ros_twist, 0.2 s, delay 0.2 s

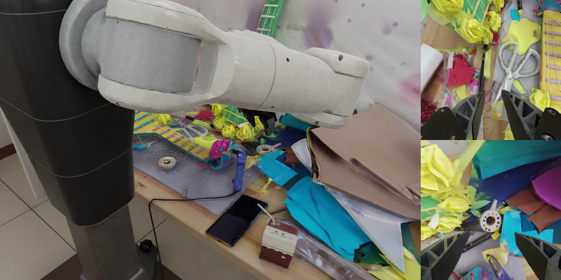R 463 -95 109, 34 -13 -93, -31 -95 2, 67. L 494 253 93, 7 -41 -91, -99 -14 -1, 24. Camera -249 -491 579, 65 53 -54, 63 -78 0

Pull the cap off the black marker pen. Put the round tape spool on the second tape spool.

right_twist: {linear: {x: 0.037, y: -0.016, z: -0.080}, angular: {x: 0.00, y: -0.01, z: -0.01}}
right_gripper: {position: 0.067}
left_twist: {linear: {x: 0.016, y: -0.042, z: -0.113}, angular: {x: 0.00, y: 0.03, z: -0.05}}
left_gripper: {position: 0.023}
